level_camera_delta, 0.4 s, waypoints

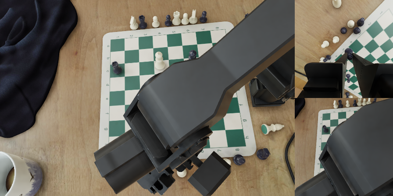R 4 476 72, 0 100 0, -71 0 71, 9. Camera 563, -10 93 35, 99 10 0

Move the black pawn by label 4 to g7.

R571528554500519500491
